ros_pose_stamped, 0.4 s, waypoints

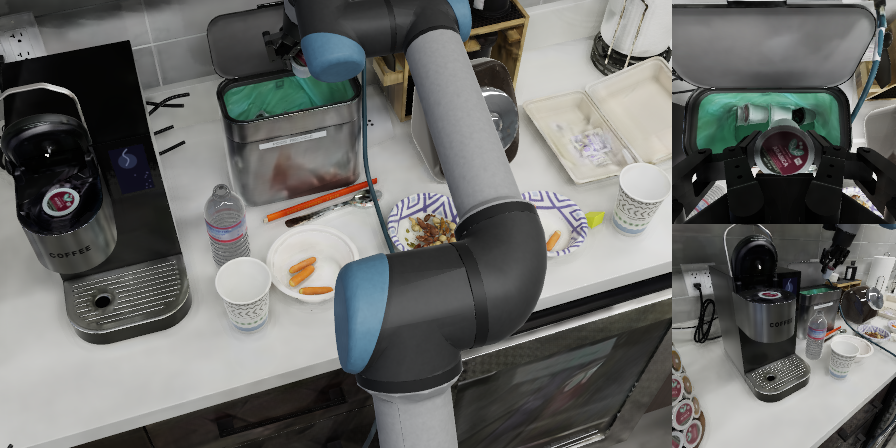R 856 71 299, 39 -1 -92, -2 -100 1, 43. Camera -154 313 1155, 60 -17 -78, -29 -96 -1
pose: {position: {x: 0.8560, y: 0.0712, z: 0.2993}, orientation: {x: 0.980, y: -0.007, z: 0.197, w: 0.004}}
gripper: {position: 0.0434}

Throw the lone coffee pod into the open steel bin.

pose: {position: {x: 0.8720, y: 0.0871, z: 0.2988}, orientation: {x: 0.979, y: 0.001, z: 0.206, w: 0.001}}
gripper: {position: 0.0416}
